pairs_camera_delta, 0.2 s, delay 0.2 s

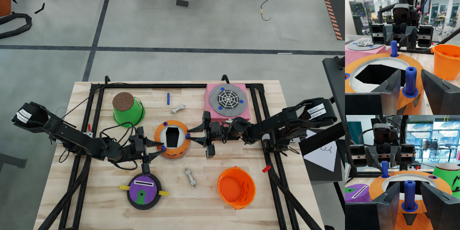R 71 81 760, -100 3 1, -2 -90 44, 25. L -42 131 740, 97 -14 20, 21 88 -43, 25. Camera 919, -2 -44 -90

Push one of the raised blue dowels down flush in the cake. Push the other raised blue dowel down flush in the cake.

R: position x=-1 y=-2 z=-5 rotation rx=+0.0 ry=+6.7 rz=-2.3 grip=+1 | L: position x=+0 y=-3 z=-6 rotation rx=-1.3 ry=-6.1 rz=+2.9 grip=+1
